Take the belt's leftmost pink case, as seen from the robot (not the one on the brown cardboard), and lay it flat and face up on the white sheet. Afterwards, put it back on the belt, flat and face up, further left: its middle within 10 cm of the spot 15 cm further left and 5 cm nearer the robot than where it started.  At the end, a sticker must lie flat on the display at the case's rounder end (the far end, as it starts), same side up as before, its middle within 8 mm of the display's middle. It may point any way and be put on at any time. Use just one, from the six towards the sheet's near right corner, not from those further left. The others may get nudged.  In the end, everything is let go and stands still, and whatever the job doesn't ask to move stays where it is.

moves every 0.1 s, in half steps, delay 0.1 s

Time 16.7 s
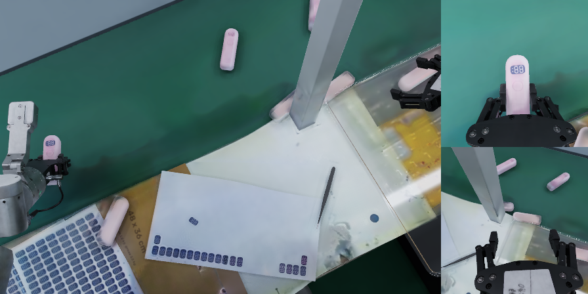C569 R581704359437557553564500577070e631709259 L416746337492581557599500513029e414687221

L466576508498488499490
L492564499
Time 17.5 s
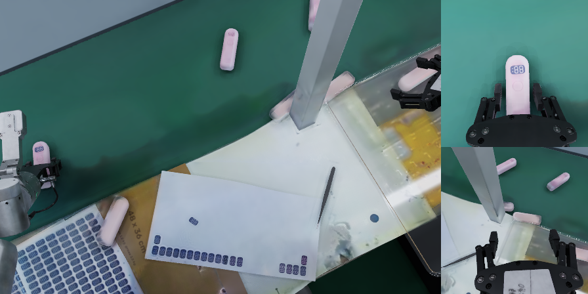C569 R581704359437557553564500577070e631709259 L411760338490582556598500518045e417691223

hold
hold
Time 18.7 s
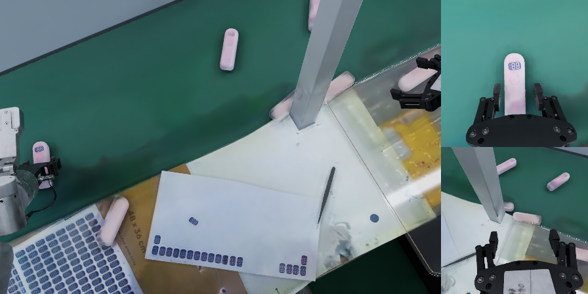C569 R581704359437557553564500577070e631709259 L413750335490583555598500519045e415688220

L501458483
L500482489
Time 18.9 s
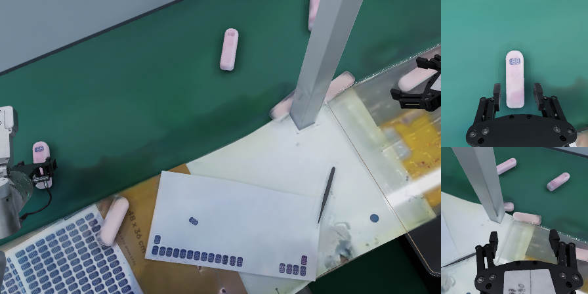C569 R581704359437557553564500577070e631709259 L413746333490582556598500518045e413687218

L500492496
L498498499
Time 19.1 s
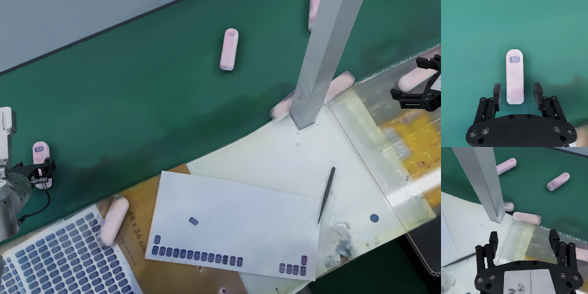C569 R581704359437557553564500577070e631709259 L413745333490582556598500518045e413687217

hold
hold
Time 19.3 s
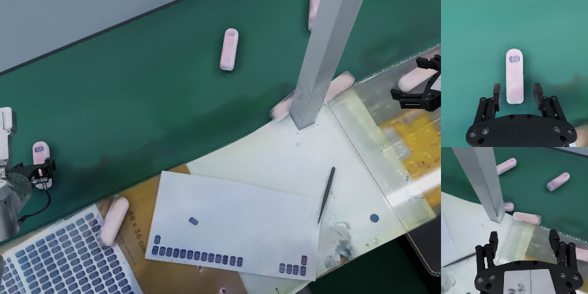C569 R581704359437557553564500577070e631709259 L413745332490582556598500518045e413687217

hold
hold
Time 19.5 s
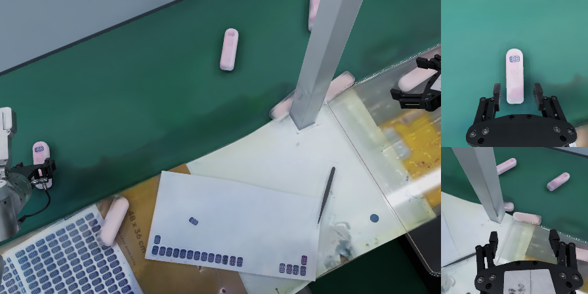C569 R581704359437557553564500577070e631709259 L413745332490582556598500518045e413687217

hold
hold
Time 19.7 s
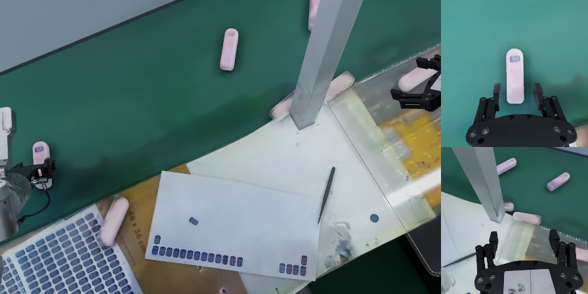C569 R581704359437557553564500577070e631709259 L413745332490582556598500518045e413687217

hold
hold
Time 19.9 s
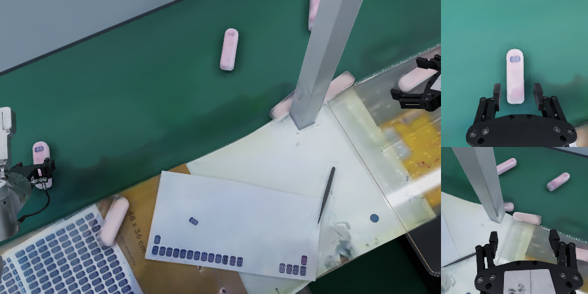C569 R581704359437557553564500577070e631709259 L413745333490582556598500518045e413687217

hold
hold
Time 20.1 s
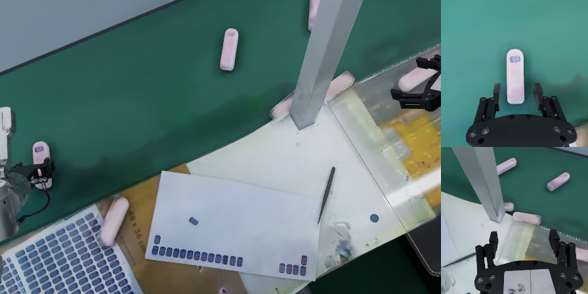C569 R581704359437557553564500577070e631709259 L413745333490582556598500518045e413687217

hold
hold
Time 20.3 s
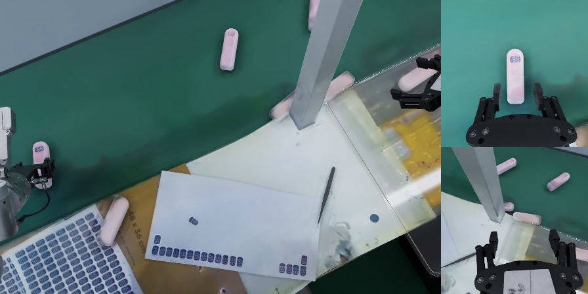C569 R581704359437557553564500577070e631709259 L413745333490582556598500518045e413687217

done
